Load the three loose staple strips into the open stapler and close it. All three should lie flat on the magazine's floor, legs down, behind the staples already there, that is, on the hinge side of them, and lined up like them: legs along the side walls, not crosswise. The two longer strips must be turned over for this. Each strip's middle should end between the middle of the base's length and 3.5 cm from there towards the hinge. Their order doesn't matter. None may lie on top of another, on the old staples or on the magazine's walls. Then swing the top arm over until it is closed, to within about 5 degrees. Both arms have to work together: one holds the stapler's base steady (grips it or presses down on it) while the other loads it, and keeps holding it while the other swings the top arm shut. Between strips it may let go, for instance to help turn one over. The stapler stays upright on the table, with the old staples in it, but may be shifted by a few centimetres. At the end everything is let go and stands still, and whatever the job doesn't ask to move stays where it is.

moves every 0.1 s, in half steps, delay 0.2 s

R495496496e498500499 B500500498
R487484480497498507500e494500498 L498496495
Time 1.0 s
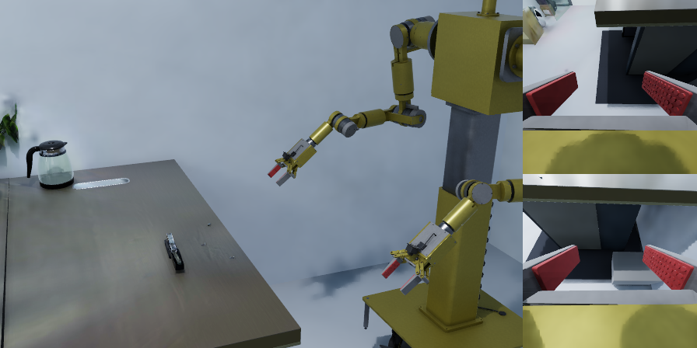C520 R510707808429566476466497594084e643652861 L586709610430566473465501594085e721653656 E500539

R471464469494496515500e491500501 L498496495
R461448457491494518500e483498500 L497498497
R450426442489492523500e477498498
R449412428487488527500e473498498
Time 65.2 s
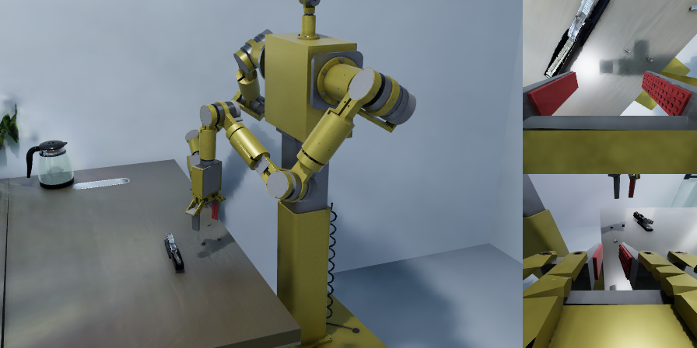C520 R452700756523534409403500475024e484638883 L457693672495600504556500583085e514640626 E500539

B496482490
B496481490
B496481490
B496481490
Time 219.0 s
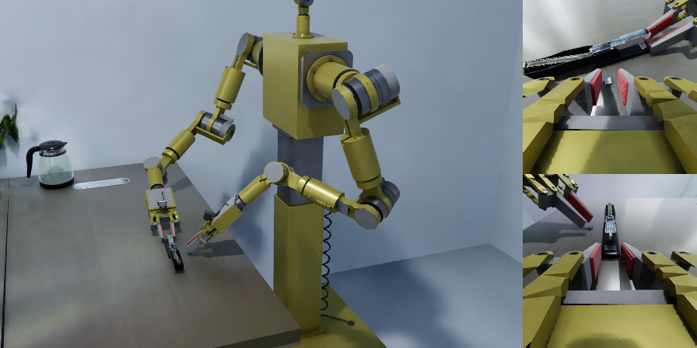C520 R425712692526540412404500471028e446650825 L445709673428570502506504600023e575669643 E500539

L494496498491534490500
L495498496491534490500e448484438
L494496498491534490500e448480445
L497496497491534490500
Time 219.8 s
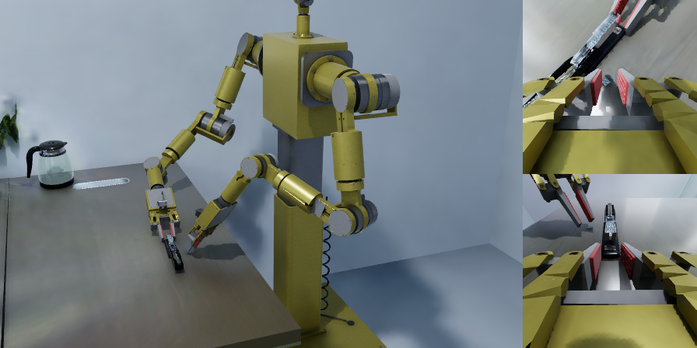C520 R425712692526540412404500471028e446650825 L445709674449582526557510582023e553661616 E500539

L494496498491532490500e443474486
L495496502493534491500
L494496498491534490500
L494498498492534488500
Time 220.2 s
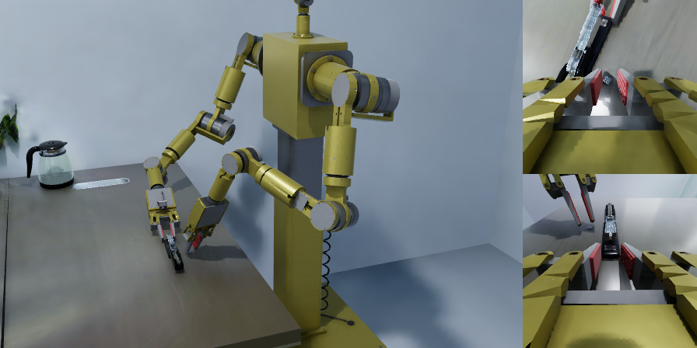C520 R425712692526540412404500471028e446650825 L445710673462587531574510566023e542655610 E500539

L494498498492534488500
L494496498491532490500e443474517
L496496500491532490500e444478524
L496496505493534489500
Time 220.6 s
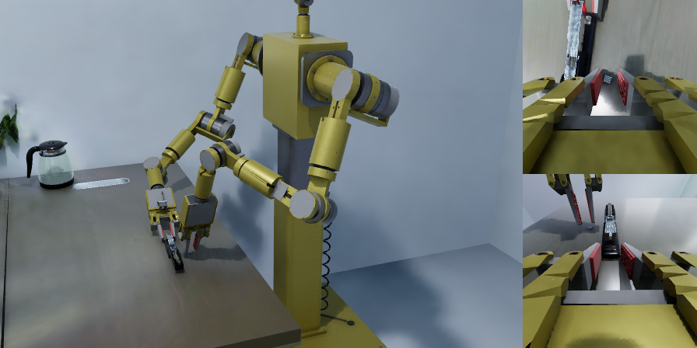C520 R425712692527540412404500471028e446650825 L445710672480592533591506540023e526645607 E500539

L494496500493534489500
L494498500496518494500
L495498502e493502512
Le504508508
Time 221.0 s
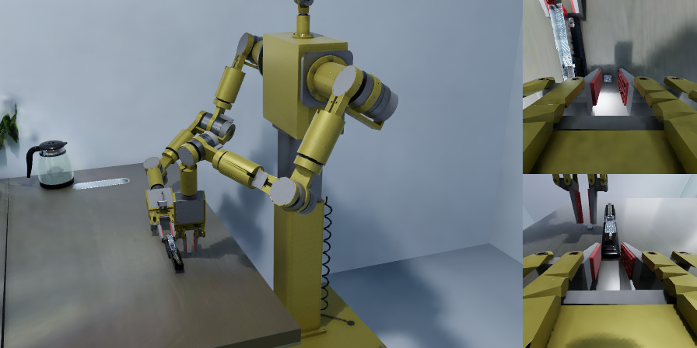C520 R425712692526540412404500471028e446650825 L444709672495595531598500518023e515640611 E500539

hold
hold
hold
hold
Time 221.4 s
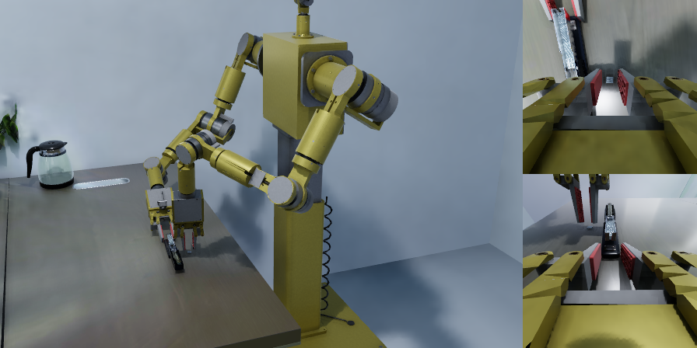C520 R425712692526540412404500471028e446650825 L444709673495595530599499517023e514640613 E500539

L499502502
L501504503
L500504504e505514515
L499506504e505516517
L500506504
L499504502
L499502502500498500500
L499504502
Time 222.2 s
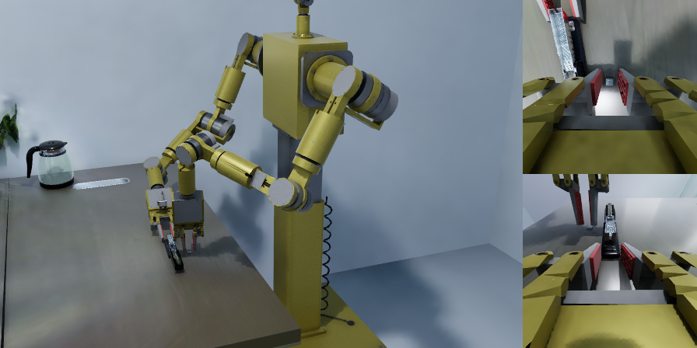C520 R425712692526540412404500471028e446650825 L444710674495595531599500516023e515641615 E500539

L499506502
L499506502
L501506503e504510512
L499504502e504510512
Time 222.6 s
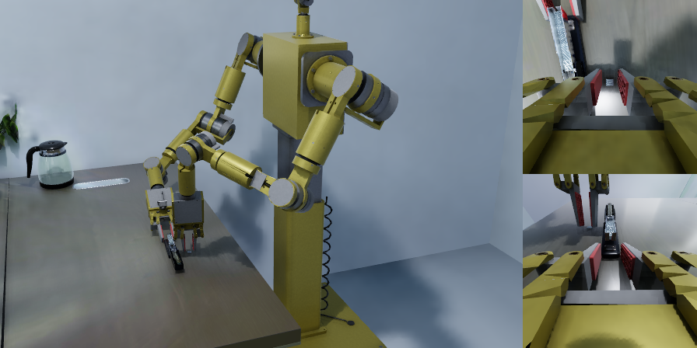C520 R425712692526540412404500471028e446650825 L444711674495595530599500517023e515642615 E500539

L501506503
L500504500
L500504500
L500506500
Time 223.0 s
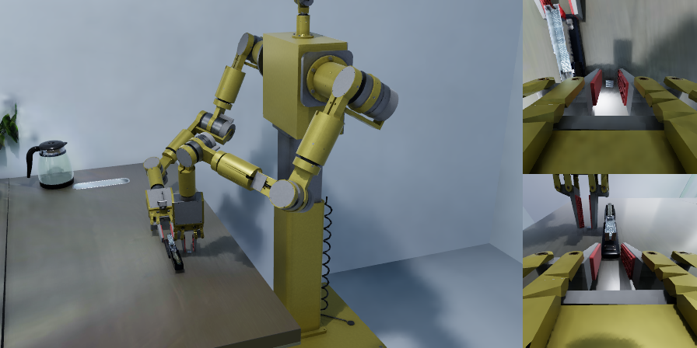C520 R425712692526540412404500471028e446650825 L444712674495595530598500517023e515643617 E500539

L500504500
L500504500
L500506500
L500506500
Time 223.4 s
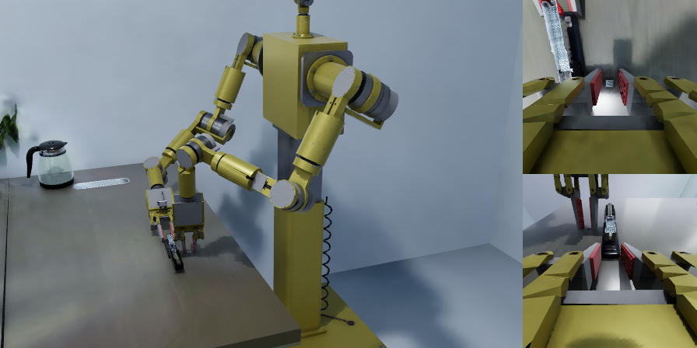C520 R425712692526540412404500471028e446650825 L444713674495595530598500517023e515643617 E500539

L500500500
L500500500
hold
hold
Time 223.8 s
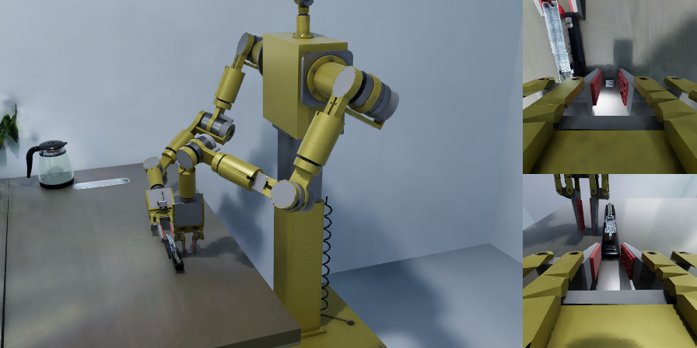C520 R425712692527540412404500471028e446650825 L444713674495595531598500518023e516643617 E500539

L500500500
L501498498
L501496498
hold
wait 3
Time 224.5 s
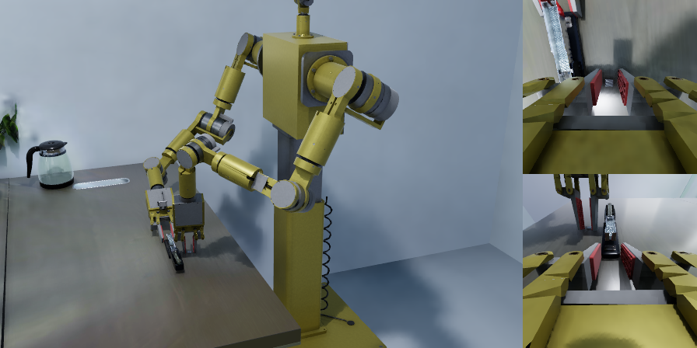C520 R425712692527540412404500471028e446650825 L444713674495595531598500518023e516643617 E500539

hold
L500498500
L500496500
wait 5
L499498502
L500500500500500500485
L500500500500500500485
L500500500500500500491
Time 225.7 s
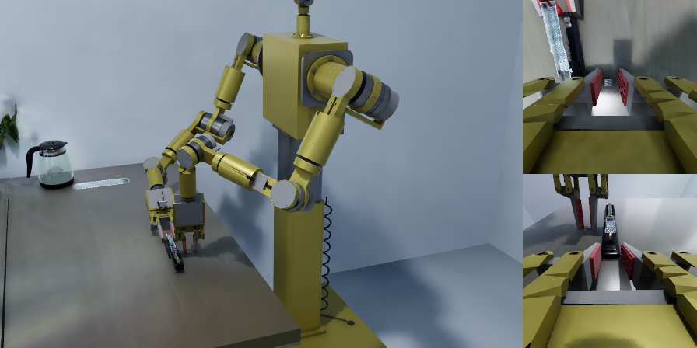C520 R425712692527540412404500471028e446650825 L444712674495595530599499517020e516643617 E500539

hold
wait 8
L494478500
L487454500
L477450498
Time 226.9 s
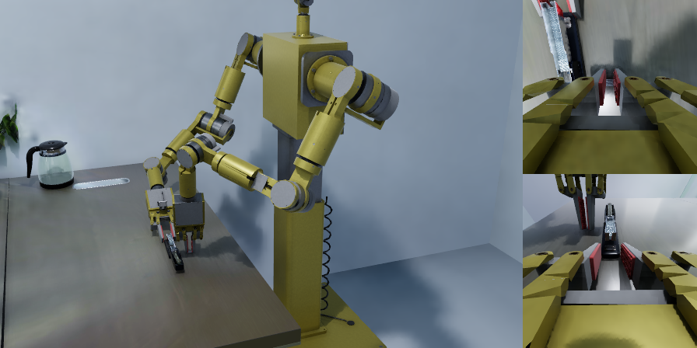C520 R425712692527540412404500471028e446650825 L444712674495595530599499517011e515643617 E500539

L473456498500496500500
L475476497500494500500
L481494499500494500500
L484500498500494500500
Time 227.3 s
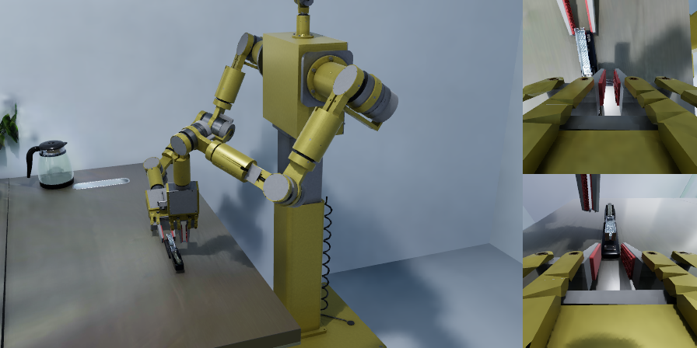C520 R425712692527540412404500471028e446650825 L440703673495595530598499518011e511639617 E500539

L485500499
L485500499500496500500
L489500500
L492500499500496500500
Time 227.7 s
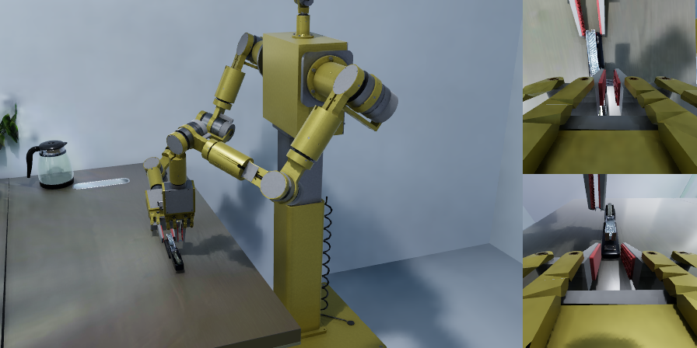C520 R425712692527540412404500471028e446650825 L437702673494595530598499522011e509638618 E500539

L492500499
L492502499500498500500
L490500498500496500500
L492500499
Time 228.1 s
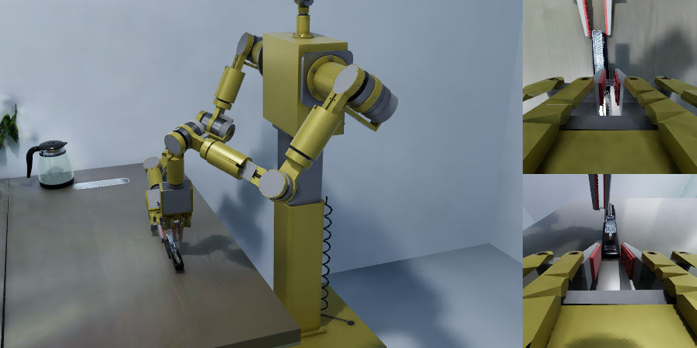C520 R425712692527540412404500471028e446650825 L435702673493595530597499524011e508637619 E500539

L494500500
L496502500500498500500
L494502500
L494500500
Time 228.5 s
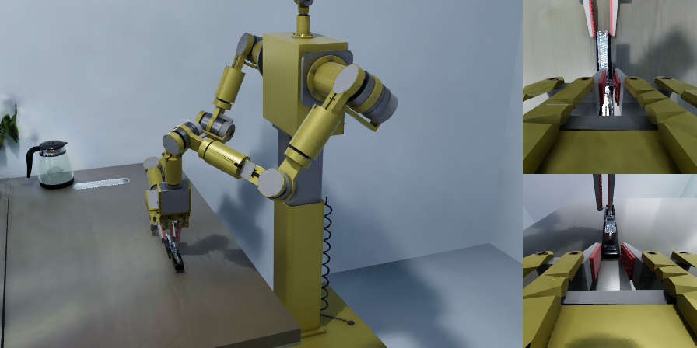C520 R425712692527540412404500471028e446650825 L433702673493595530597499526011e507636619 E500539

L496500500500498500500
L496502500
L496502500
L496500499500498500500
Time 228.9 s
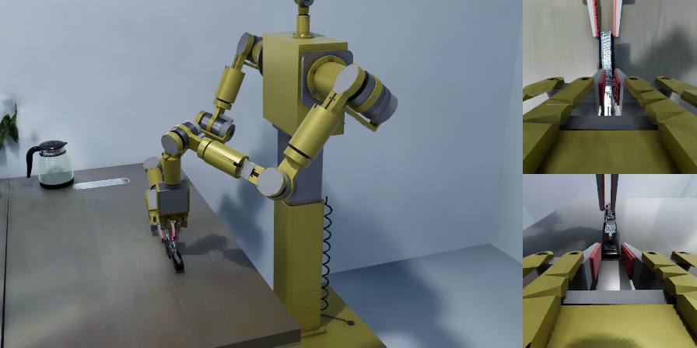C520 R425712692527540412404500471028e446650825 L432703673492595530596499527011e507636620 E500539

L496502499
L498504499
L498504499
L498504499
